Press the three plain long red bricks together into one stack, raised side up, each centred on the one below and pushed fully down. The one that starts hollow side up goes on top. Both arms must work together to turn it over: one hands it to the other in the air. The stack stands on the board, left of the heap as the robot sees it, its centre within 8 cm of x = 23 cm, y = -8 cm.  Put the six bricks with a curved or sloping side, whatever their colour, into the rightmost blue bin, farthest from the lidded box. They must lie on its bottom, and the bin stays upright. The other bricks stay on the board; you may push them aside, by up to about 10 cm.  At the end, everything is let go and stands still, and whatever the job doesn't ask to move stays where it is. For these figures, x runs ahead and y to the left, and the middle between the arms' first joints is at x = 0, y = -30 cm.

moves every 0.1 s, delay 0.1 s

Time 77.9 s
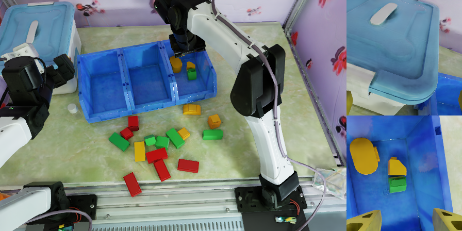C560 R513643388521590538596473510042 L404629368475533591591478534093

R505488438494504504500
R503485444499504507500
R499489453503505510500
R495495462506505513500
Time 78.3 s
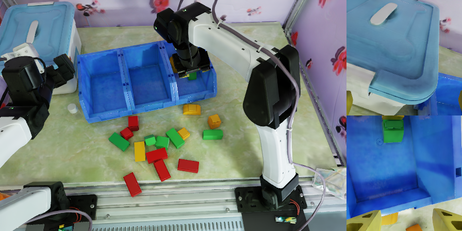C560 R516646371523593528596473511042 L404629368475533591591478534093

R492502467507505515500
R490504470508505516500
R488505474510505517500
R486504478511505518500
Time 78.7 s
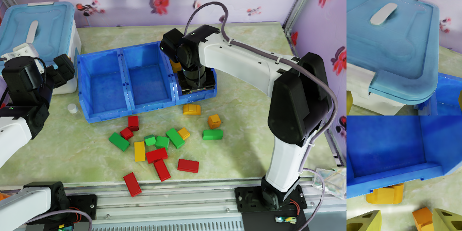C560 R518653357516595528598481507042 L404629368475533591591478534093

R486497487510504515500
R486497495510504514500
R487498500509503513500
R490501498508503512500
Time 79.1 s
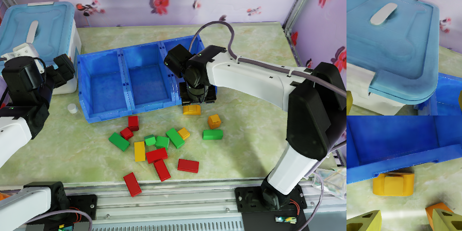C560 R517658353508594532599490504042 L404629368475533591591478534093

R491498501506502510500
R490494505506502508500
R491492506506502507500
R494494505505502506500
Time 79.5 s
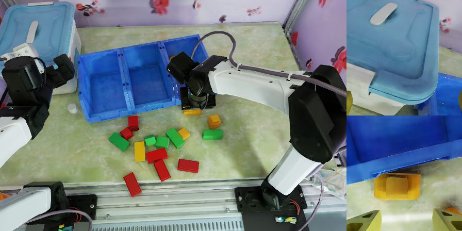C560 R516662353504594534600494503042 L404629368475533591591478534093

R497494502503502504500
R497495503503501504500
R496496503503501504500
R497498502502501503500
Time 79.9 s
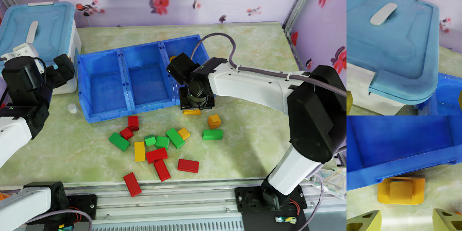C560 R515663353503593536600496502042 L404629368475533591591478534093

R497497502502501503500
R498495502502501502500
R498496501
R499495500
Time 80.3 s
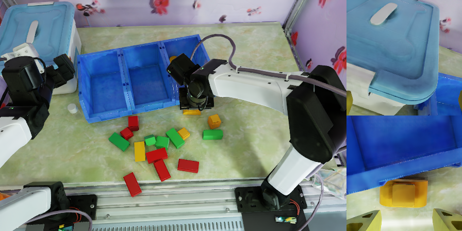C560 R515663354502593537600497502042 L404629368475533591591478534093

R499496500
R499496500
R499496500
R499496500
R500496500
R500496500
R500496500
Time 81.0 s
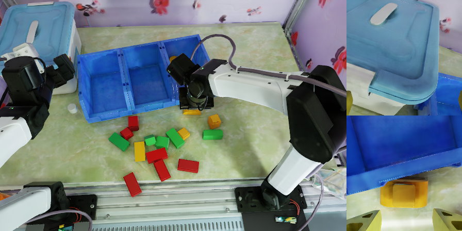C560 R515663354501593537600498502042 L404629368475533591591478534093

R500496500
R500496500
R500503501
R499510502
R499511502
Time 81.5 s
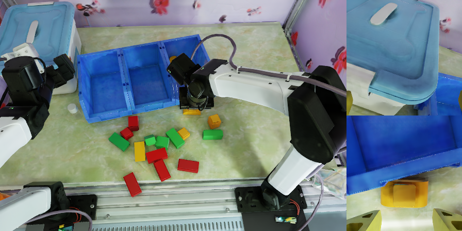C560 R515663354501593538600498501042 L404629368475533591591478534093

R498513503
R498515504
R499518504
R500519503
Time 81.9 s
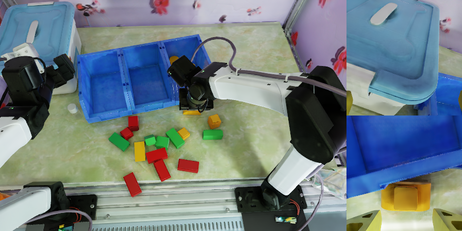C560 R514665354500592539600500501042 L404629368475533591591478534093

R500520504
R500521504
R501521503
R502520503497500498500
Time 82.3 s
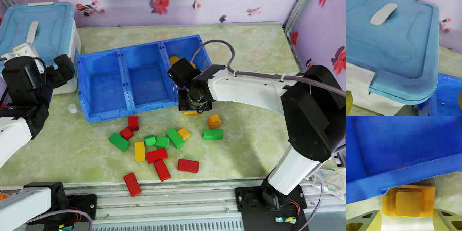C560 R513667355499592540600500501042 L404629368475533591591478534093

R502517502
R502515502
R502514501
R502514501
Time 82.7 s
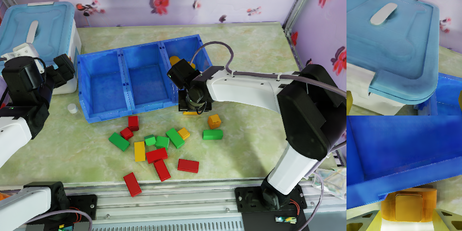C560 R513668356499592540600500501042 L404629368475533591591478534093

R502514501497500498500
R502511500
R501506499
hold
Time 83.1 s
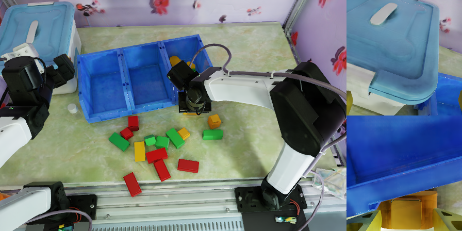C560 R514672356501593537600499500042 L404629368475533591591478534093

hold
hold
hold
R501500500500499500460
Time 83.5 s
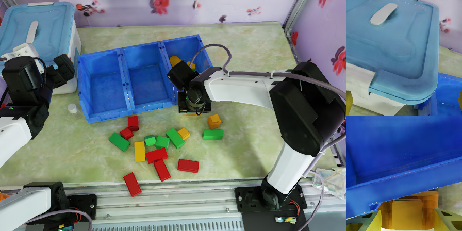C560 R514672356501593537600499500042 L404629368475533591591478534093

R500500500500499500460
R500493498500499500478
R499486495500499500478
R499473491499498499478
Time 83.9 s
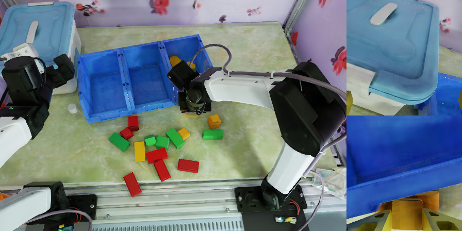C560 R514672356500593537600499501024 L404629368475533591591478534093

R499460488499497499490
R502440490497494500490
R503426492496491501490
R505425504496489501490
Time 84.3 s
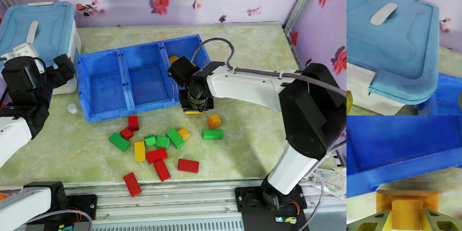C560 R514664354501594535600498504024 L404629368475533591591478534093

R510433512495489499490
R512453518495490498490
R508471520495490497490
R502490522494490497490
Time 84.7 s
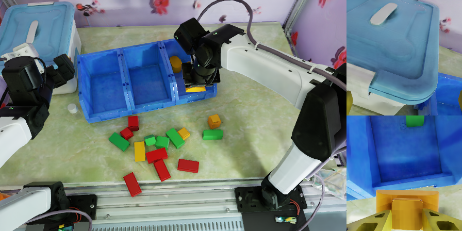C560 R516643364495593536599501512024 L404629368475533591591478534093

R498497525495491498490
R495496529498492500490
R494493529501494501490
R494492520502495501490
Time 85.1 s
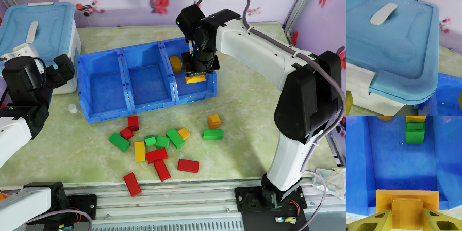C560 R515645372495595532598499518024 L404629368475533591591478534093

R493493517502496502490
R492493517503497502490
R492493520504498503490
R492494519504498503490
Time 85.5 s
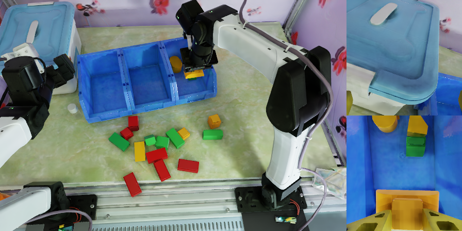C560 R515646377494594532598499521024 L404629368475533591591478534093

R492493518504499503490
R491492518505499504490
R490491518505499504490
R491492516505499504490
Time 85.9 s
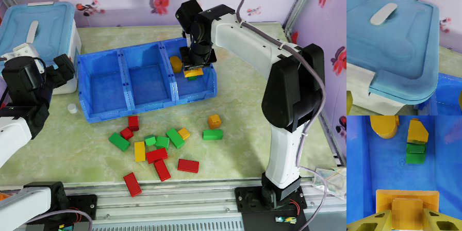C560 R514648381494594533598499522024 L404629368475533591591478534093

R491494516504499503490
R491494514504499503490
R492492512504500503490
R493490511504500503490
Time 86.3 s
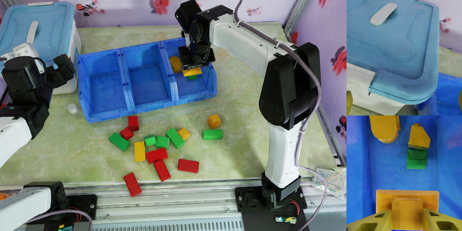C560 R513649382494594533597499522024 L404629368475533591591478534093

R493488510504500503490
R493488509504500503490
R494489509504500503490
R494489509504500503490
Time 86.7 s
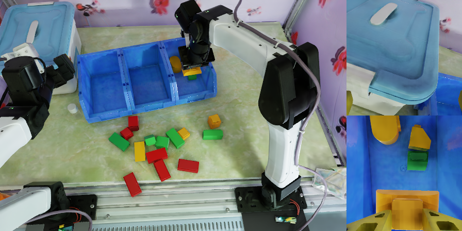C560 R513649383493594533597499522024 L404629368475533591591478534093

R494491508503500503490
R496494505
R498498502
hold
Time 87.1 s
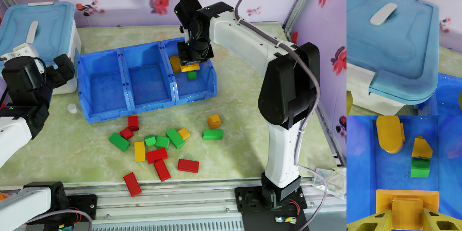C560 R512646385491593536597501523024 L404629368475533591591478534093

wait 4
R500507499
R500514499500499500490
R500526498
R502536495498497499490
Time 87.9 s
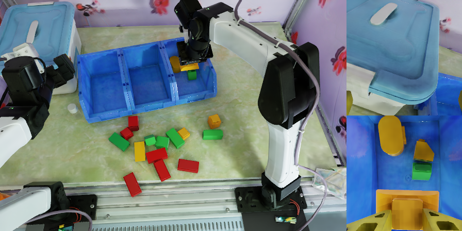C560 R511647386490592537597502523024 L404629368475533591591478534093

R502538495499497499490
R500535498
R499532499
R499531500
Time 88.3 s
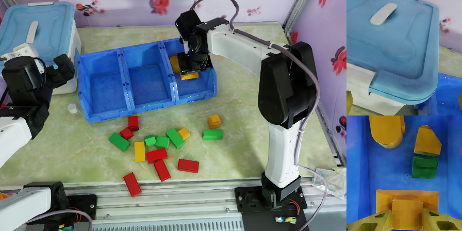C560 R512658384490593536597501524024 L404629368475533591591478534093

R499529499
R500527498
R500524497
R501522496
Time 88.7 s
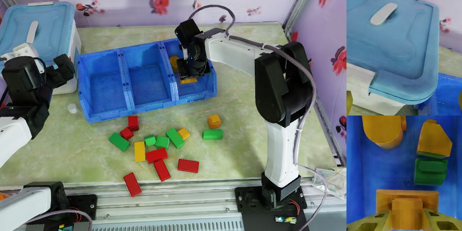C560 R511665385489592537597502524024 L404629368475533591591478534093

R501519495
R502518494
R501514498
R501511501
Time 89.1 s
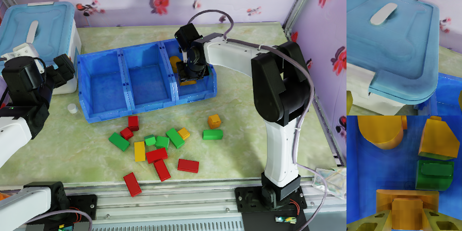C560 R511668386489592538597502524024 L404629368475533591591478534093

R500509505498499499490
R499504509
R499504510
R499504508498499498490
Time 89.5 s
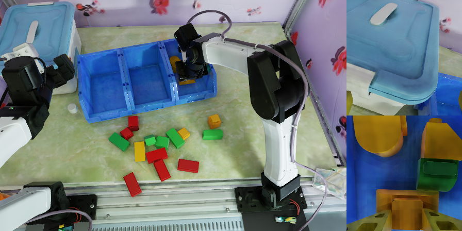C560 R510669389489592538597502524024 L404629368475533591591478534093

R500504506497498498490
R501504503496498498490
R503504500496498498490
R503504499496499497490
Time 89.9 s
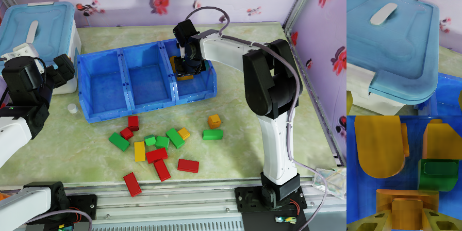C560 R509669394488591539597503524024 L404629368475533591591478534093

R502505499496499497490
R501504499496499497490
R503504496496499497490
R504504493496499497490
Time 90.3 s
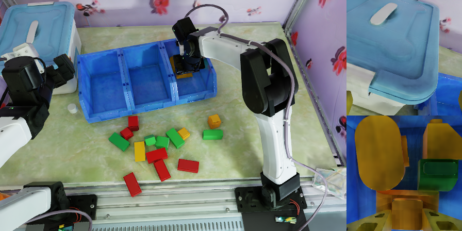C560 R508669396488591539597503524024 L404629368475533591591478534093

R505505492496499497490
R504504492496499497490
R504504493496499498490
R504504493496499498490
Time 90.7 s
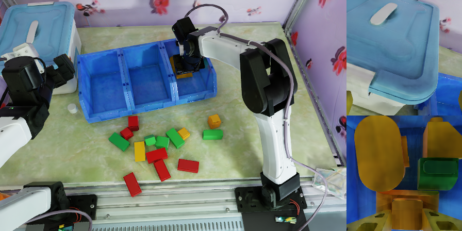C560 R508669396488592538597503524024 L404629368475533591591478534093

R504504494497499498490
R502502495
R501501497
hold
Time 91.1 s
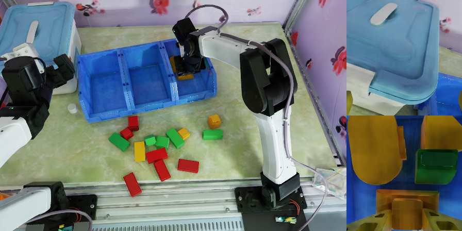C560 R509670394489593536597502525024 L404629368475533591591478534093

hold
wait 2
R500500500500500500514
R499500500500500500511
R500500500500500500509
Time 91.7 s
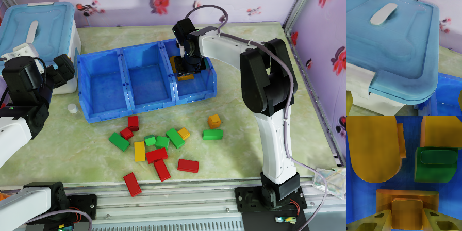C560 R509670394490593535597501525035 L404629368475533591591478534093

hold
hold
hold
R500493500 L501499495496505503500
R500485500 L502498489492511506500
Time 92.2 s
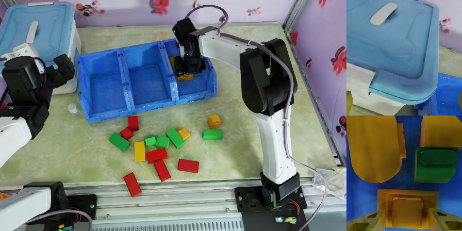C560 R509670394490593535597501525034 L404629368475533591592478534093

R500472501 L504497484488516510500
R500461500 L505494482487520511500
R501453496500499500500 L509495483486522511500
R504450491 L510501482485523511500
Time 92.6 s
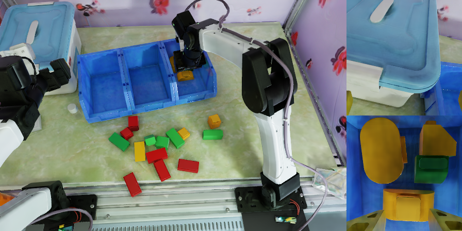C560 R509664395490593536597501525034 L403628364481540590596487525093

R505455488499498500500 L511504484487520509500
R505454478499497500500 L511505483487519508500
R506451471499496501500 L511503482488519508500
R505448469500496501500 L509500484489518508500
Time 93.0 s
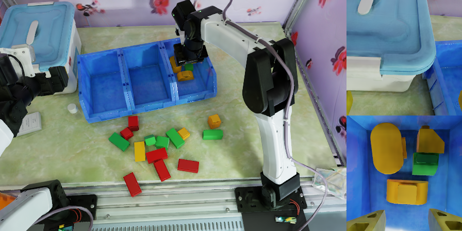C560 R510655392491594532596500527034 L404629359493551586600499509093

R503451464501497502500 L509499481489520509500
R502459459501497501500 L509500479487522510500
R500471451500496501500 L508502476485524510500
R499482446499496500500 L508504475484525510500
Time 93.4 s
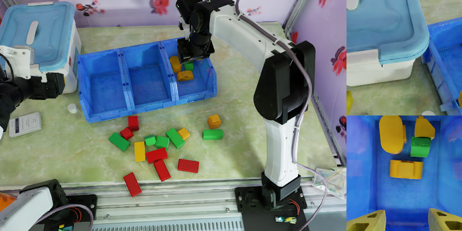C560 R512643383489594532596501529034 L403627355500559581599509493093

R498490447498497500500 L509509475483526510495
R497492450 L510513473481526509495
R495494453500499501500 L510513472481526509491
R494494455500499501500 L509512471482526509494
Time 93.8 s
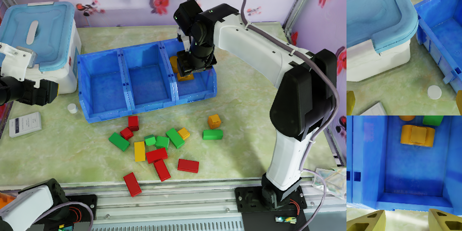C560 R511643367489596527594501534034 L402628350508571570594517472086

R492495458 L508511470482526509490
R491496459502500502500 L507511470482526508493
R491498458502501501506 L507511470482526508489
R491498460503501502506 L507511469481525507492
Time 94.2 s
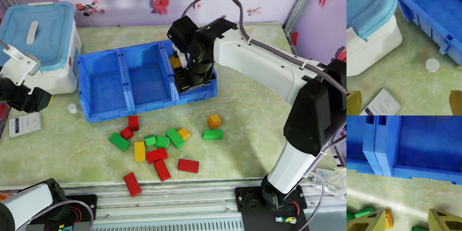C560 R509644355489597524592501538035 L402630345512580558585522452075

R491499462504502501508 L506511468481525507489
R491501462504502501505 L503511468481524508492
R489501464504503501508 L501512467480523509490
R489502464504503502505 L501512466480523510493
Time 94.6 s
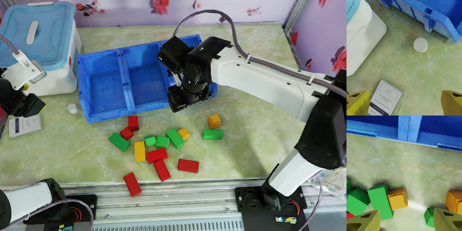C560 R504647339490597521591501542046 L401632339515589542568522430059

R489502465504503502507 L500512466479523510492
R489503465504503502505 L499512466479523510495
R487503466504503502507 L499512466478523510500
R486504467504503501505 L499512465478523509500
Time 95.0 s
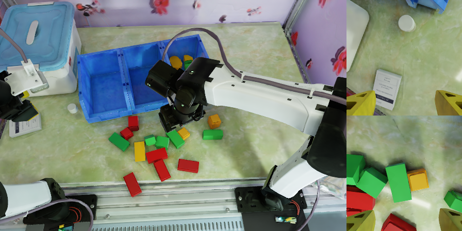C560 R499650326490598519590500544055 L399634334510596527550519415051

R486504467504504501506 L498511465478523510500
R486506467504504501500 L496510465478523510500
R486510468503504500500 L497508467480520508500
R486513469502504499500 L497507469481518507500
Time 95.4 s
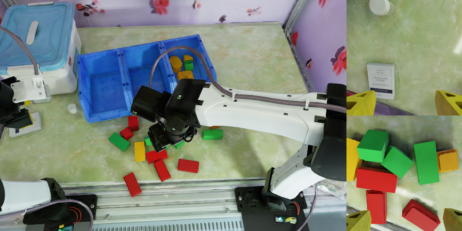C560 R494651315489598519589500546060 L397637330504599514532512406051

R486517472502504499500 L500504474484512504500
R486518476502505499500 L502503477487508501500
R490513485503505500500 L504502479488505499500
R493513491504505501500 L505502480489504498500
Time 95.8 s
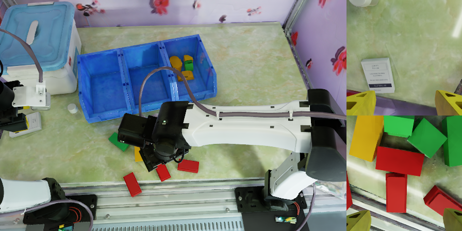C560 R489656303492598517588499547060 L396638328498600508522508403051

R494513494504505501500 L506502480490503498500
R495514495504504501500 L506502481490502498500
R498518497504503500500 L506501483491501497500
R502518500504503499500 L505501485492501498500
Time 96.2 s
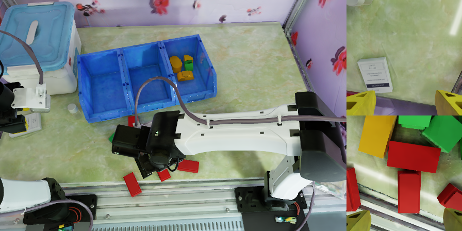C560 R486658301490598518589500546060 L396638326498600505520505402051

R503516502504503500500 L504500489494501498500
R503514502504502500500 L503499493497500499500
R503513502504502500500 L502499497
R503514502504502500500
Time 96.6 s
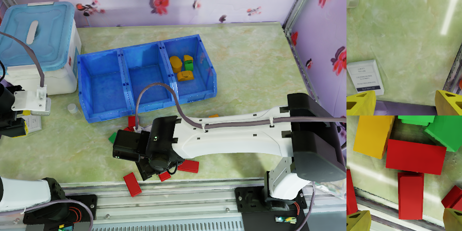C560 R486662301491598518589500545060 L397638323500600499519499402051

R503514502503502499500
R504511502503502499500
R504508502503501499500
R504505502503501500500
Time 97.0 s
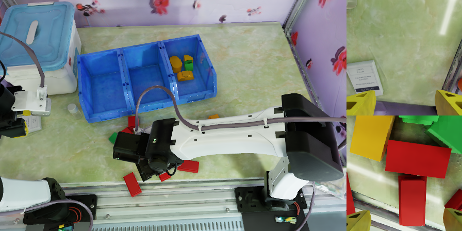C560 R485664301490598518590500545060 L397638323500600498519498402051

R505505501503501499500
R506505501503501499500
R506505501503501499500
R505504501503501499500
